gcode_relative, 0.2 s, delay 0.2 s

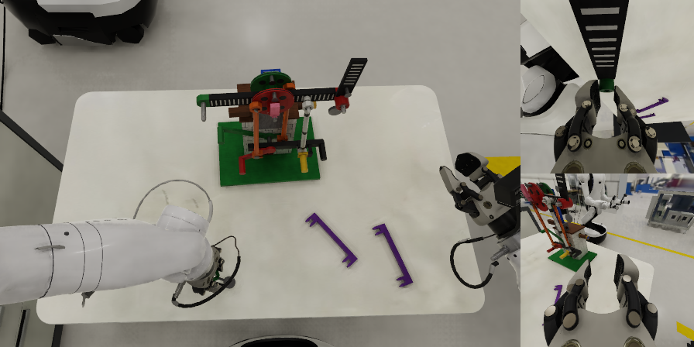R 452 -316 260, 87 49 -3, 49 -87 0, 39. L 309 139 78, -6 -14 -99, 93 -38 0, 23. Camera 186 53 897, 39 -2 -92, -6 -100 0

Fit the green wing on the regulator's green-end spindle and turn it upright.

T1 G91 G1 X0.0 Y0.0 Z0.0 A0.0 B0.0 C0.0 S39.9
T2 G91 G1 X-0.3 Y0.1 Z-0.5 A0.0 B0.0 C0.0 S0.0
